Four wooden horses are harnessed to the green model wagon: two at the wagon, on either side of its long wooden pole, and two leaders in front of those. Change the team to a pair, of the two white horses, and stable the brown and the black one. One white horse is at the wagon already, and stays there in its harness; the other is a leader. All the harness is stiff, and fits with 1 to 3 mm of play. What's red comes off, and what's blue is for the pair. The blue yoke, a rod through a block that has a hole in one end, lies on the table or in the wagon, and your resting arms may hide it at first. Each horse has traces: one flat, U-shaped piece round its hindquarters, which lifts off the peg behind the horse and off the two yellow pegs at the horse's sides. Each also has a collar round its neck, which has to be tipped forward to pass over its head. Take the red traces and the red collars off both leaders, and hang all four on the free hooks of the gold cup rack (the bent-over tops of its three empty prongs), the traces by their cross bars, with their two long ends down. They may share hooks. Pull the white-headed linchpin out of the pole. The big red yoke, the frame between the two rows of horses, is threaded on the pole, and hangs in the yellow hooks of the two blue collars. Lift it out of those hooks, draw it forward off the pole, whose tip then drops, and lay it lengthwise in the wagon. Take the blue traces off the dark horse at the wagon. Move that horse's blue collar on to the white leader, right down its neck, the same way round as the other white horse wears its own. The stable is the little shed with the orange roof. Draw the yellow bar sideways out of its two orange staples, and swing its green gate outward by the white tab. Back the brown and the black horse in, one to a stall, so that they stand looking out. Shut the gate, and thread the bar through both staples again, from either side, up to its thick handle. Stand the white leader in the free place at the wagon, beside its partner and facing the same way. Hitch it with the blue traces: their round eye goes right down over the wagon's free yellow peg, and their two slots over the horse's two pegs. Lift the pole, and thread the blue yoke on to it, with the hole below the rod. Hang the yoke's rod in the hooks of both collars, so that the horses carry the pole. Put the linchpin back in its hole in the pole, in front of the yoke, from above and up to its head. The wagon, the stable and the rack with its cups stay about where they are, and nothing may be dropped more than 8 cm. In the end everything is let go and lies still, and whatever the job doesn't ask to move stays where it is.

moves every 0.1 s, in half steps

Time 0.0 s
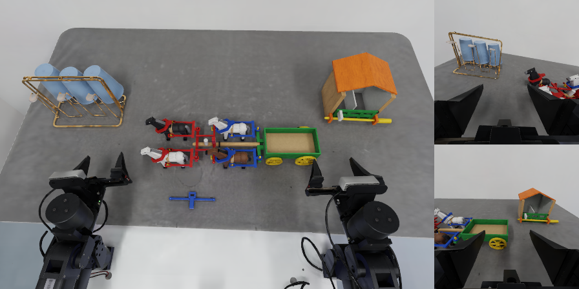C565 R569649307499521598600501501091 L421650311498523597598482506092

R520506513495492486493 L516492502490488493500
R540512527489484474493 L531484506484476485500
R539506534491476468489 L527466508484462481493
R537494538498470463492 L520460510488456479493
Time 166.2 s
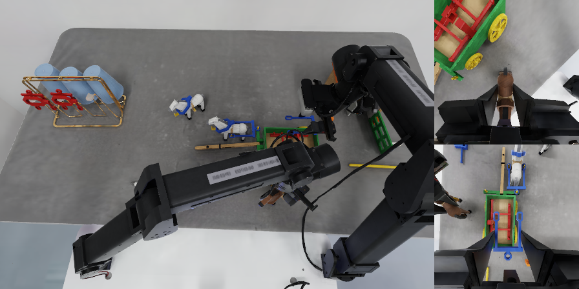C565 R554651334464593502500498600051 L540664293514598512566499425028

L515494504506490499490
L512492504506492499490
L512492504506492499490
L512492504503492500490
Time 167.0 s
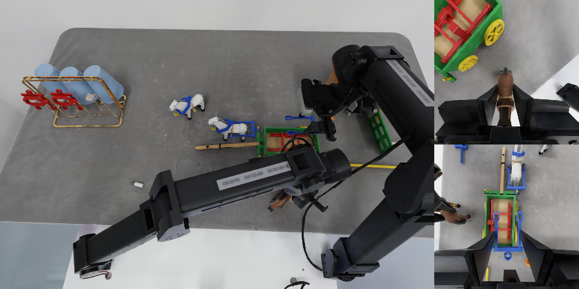C565 R554651334464593502500498600051 L544664292514598513571499430028

L498492509
L498492509
L498492509
L500492507
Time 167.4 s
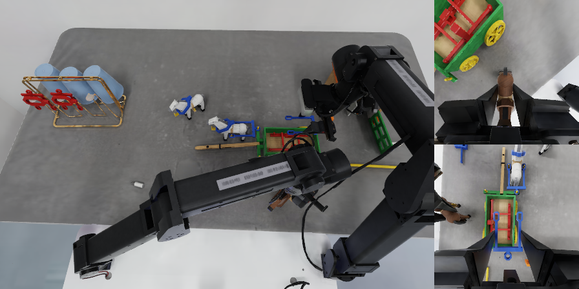C565 R554651334464593502500498600051 L544664292514598514571500430028

L501494506
L500496503
hold
hold
L499508502
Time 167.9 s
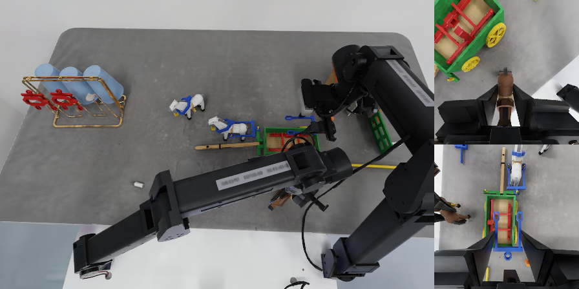C565 R554651334464593502500498600051 L544664293514598515572500430028

L499514502
L502514501
L503506502
L503504502
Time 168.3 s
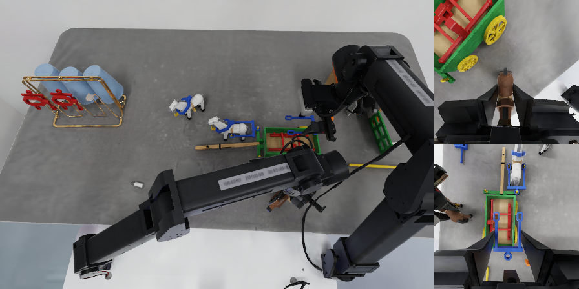C565 R554651334464593502500498600051 L544667292513598515572501430028

L503504502
hold
hold
hold
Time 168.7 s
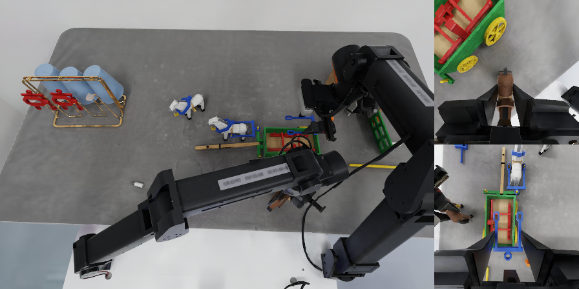C565 R554651334464593502500498600051 L544667293514598515572501430028

hold
L500502500500500500514
L500500500500500500512
L500500500500500500508
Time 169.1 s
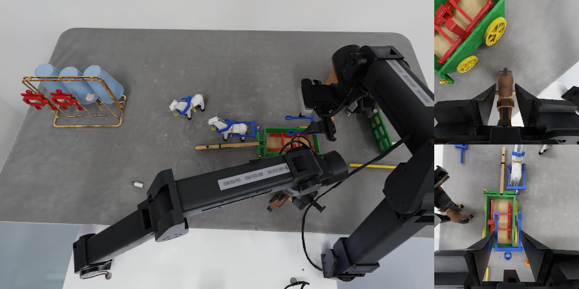C565 R554651334464593502500498600051 L544667293514598515572501430039

hold
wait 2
L496478495
L492456491
L488440489
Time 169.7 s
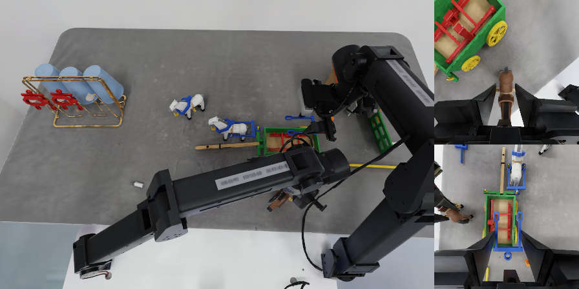C565 R554651334464593502500498600051 L544663293514598515572500430039

L485434486
L483450492
L480468500
L464478521499502504500
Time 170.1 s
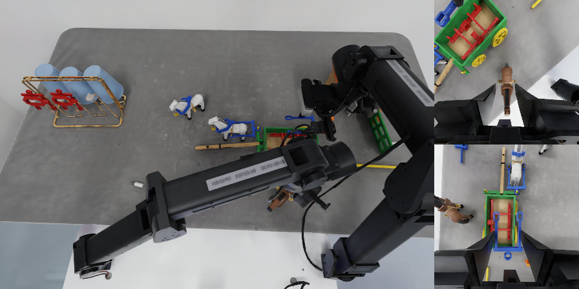C565 R554651334464593502500498600051 L541654292514598515572501430039

L452476541
L447476550499504502500
L450478550499506502500
L452482547499508502500
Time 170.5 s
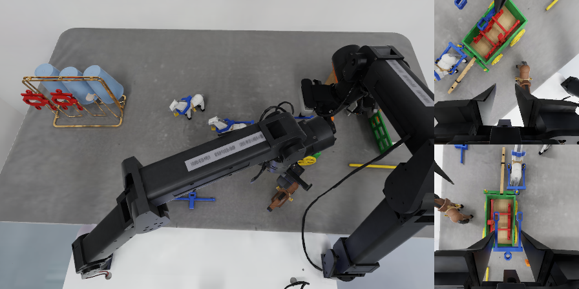C565 R554651334464593502500498600051 L531650302512598515572501430039

L452486547499508502500
L453488550500508500500
L453488552500506500500
L457488550500506500500
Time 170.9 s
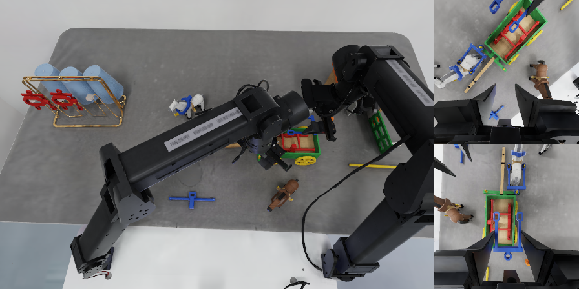C565 R554651334464593502500498600051 L521648312512598514570502429039

L456490549498508499500
L451492548497508500500
L453492550499506502500
L451496548499508502500
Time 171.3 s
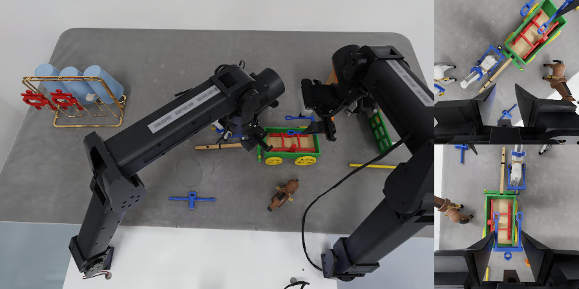C565 R554651334464593502500498600051 L511647323511598514569502428039

L450496547498508499500
L450494547498508499500
L454496548498508499500
L452500547498508499500
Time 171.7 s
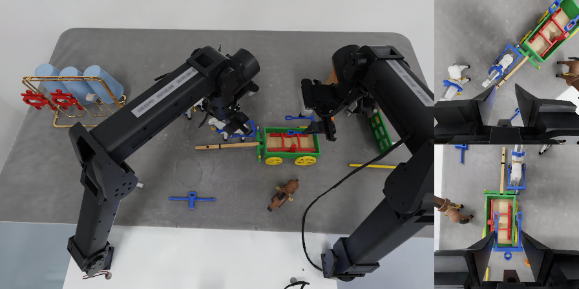C565 R554651334464593502500498600051 L501646333511598513567502426039

L452502547498506499500
L452504547500506500500
L452506547498508499500
L455506546500508497500
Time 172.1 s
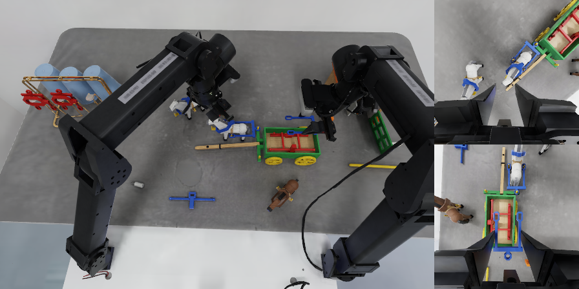C565 R554651334464593502500498600051 L491647343511599513566502425039

L454508548500508497500
L456510549500508497500
L457512548500508497500
L457516548498508499500
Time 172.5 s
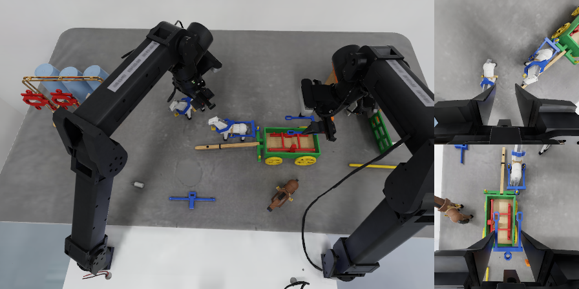C565 R554651334464593502500498600051 L481649353512598513565502424039

L465516544500508497500
L468516536498508499500
L478512529500506497500
L488514519498506496500
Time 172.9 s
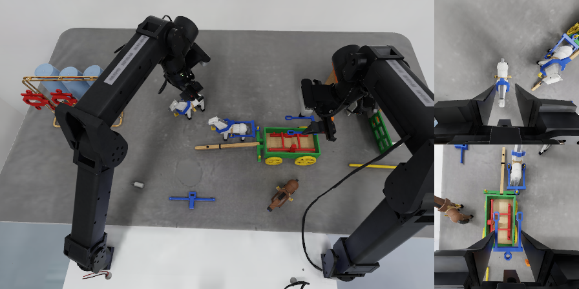C565 R554651334464593502500498600051 L474652361512598513563503423039

L495516514498504496500
L501518508
L506518505
L509518502
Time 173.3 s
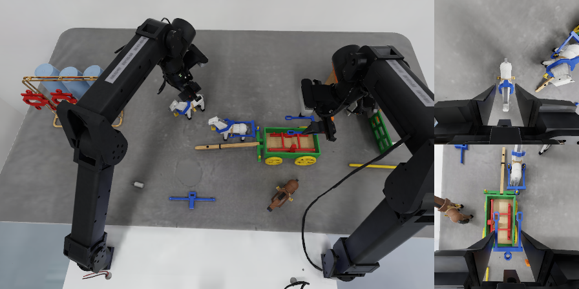C565 R554651334464593502500498600051 L473655362513598513563502422039

L509516502
L509518502
L509518502
L507516500
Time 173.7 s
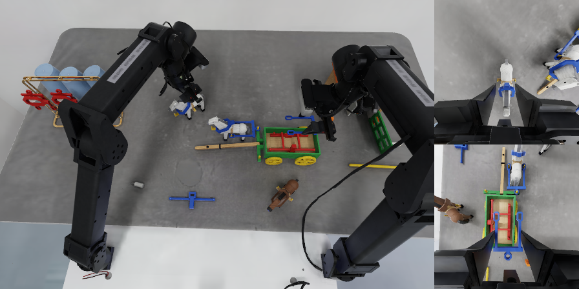C565 R554651334464593502500498600051 L473657363513598513563502422039

L507510498
L507504498
L507502498
L507502498
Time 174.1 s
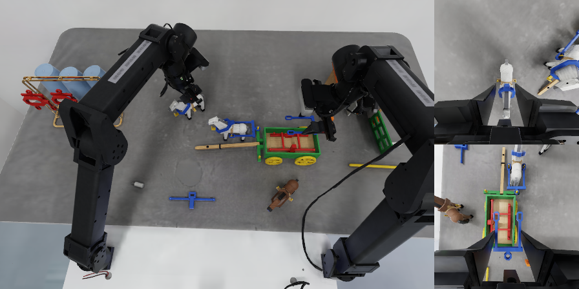C565 R554651334464593502500498600051 L473658363513598513563502422039

L507502498
L504502498
hold
hold
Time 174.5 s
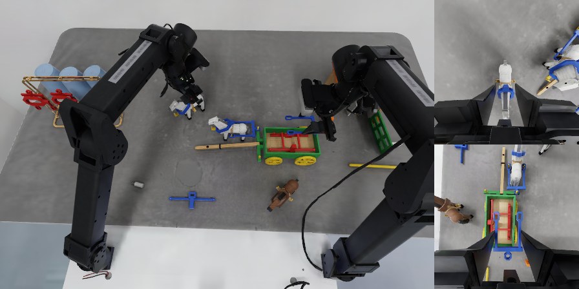C565 R554651334464593502500498600051 L474658363514598512562501422039

hold
L508514506
L513524512
L516526512
L512520507
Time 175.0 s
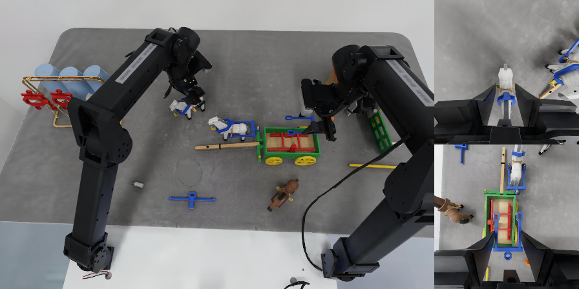C565 R554651334464593502500498600051 L476663364514598512562501421039

L509516504
L505516504
L503518502
L504516501
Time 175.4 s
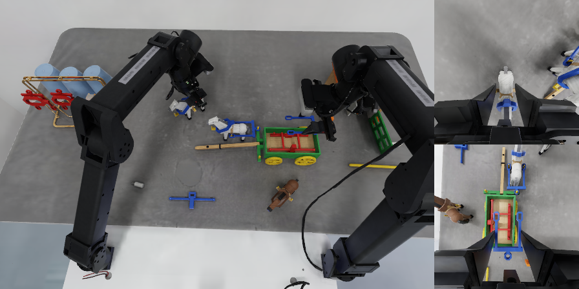C565 R554651334464593502500498600051 L476665365515598513561501421039

L504514501
L503512500
L503510500
L503508500
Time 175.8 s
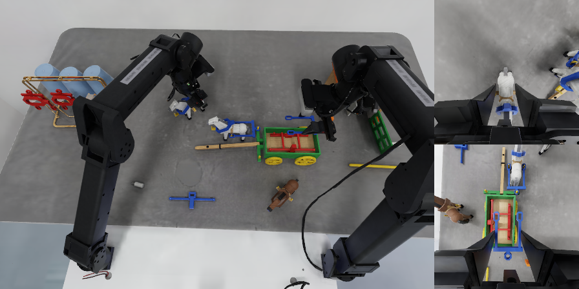C565 R554651334464593502500498600051 L477667366515598513561501421039

L501506498
L501504498
L501502498499498502478
L501502498500498500478
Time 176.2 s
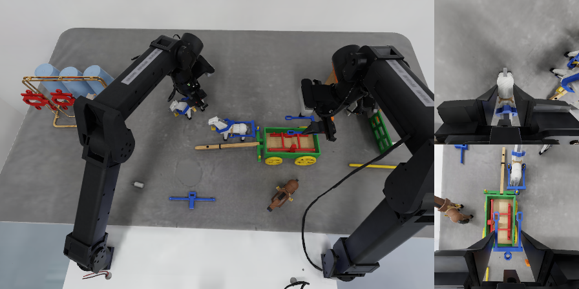C565 R554651334464593502500498600051 L477668366515598513562501421030

L500500497500498500488
L500500497500498500488
L500502497499498502488
L500502497
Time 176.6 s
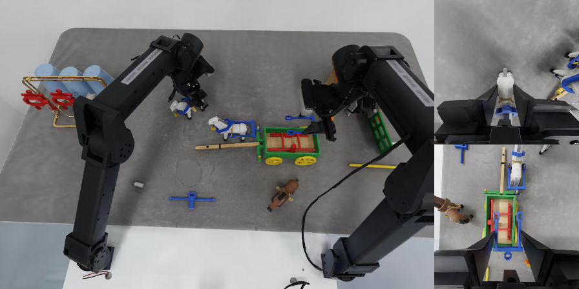C565 R554651334464593502500498600051 L477668366514598513562501422030

L500500497
hold
hold
hold
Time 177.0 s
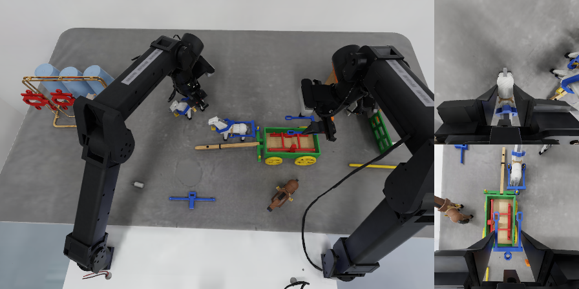C565 R554651334464593502500498600051 L477668365514598513563501422030

hold
L500480497
L499460492500502500490
L495454466501508498490
L494458445501512498490
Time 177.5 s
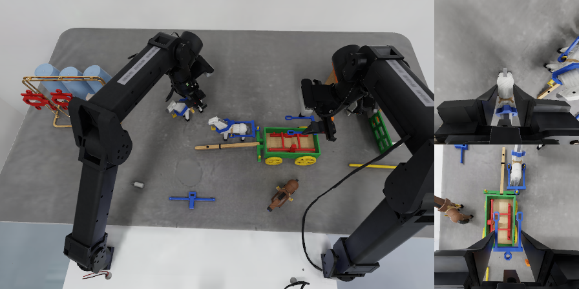C565 R554651334464593502500498600051 L476663360513599510561500421030

L497460438504514498490
L499464439505514496490
L497466438505514496490
L497466438505516496490
